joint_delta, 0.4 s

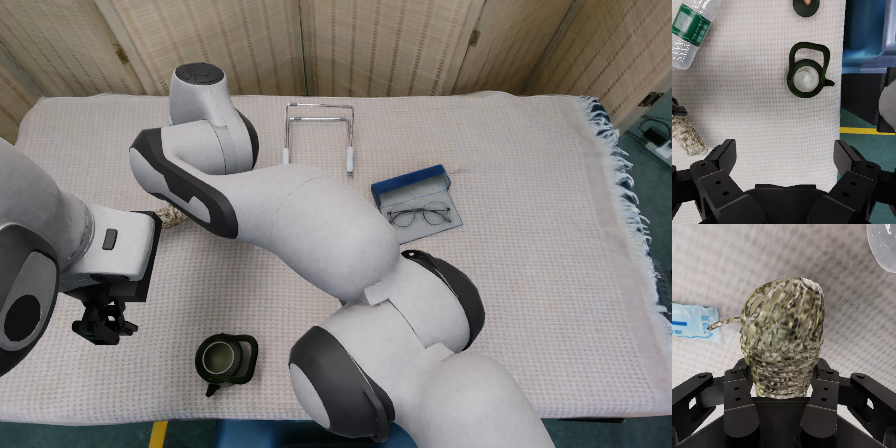R joints 30 64 16 -54 7 118 44, 574 299 63, -20 27 -94, -82 -58 0, 46. L joints 0 -42 1 -154 0 112 45, 322 256 301, -2 -2 -100, -100 -3 2, 85. Camera 190 -19 858, 41 3 -91, 6 -100 0

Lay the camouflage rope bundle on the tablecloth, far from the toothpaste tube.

R496455501495505461511460
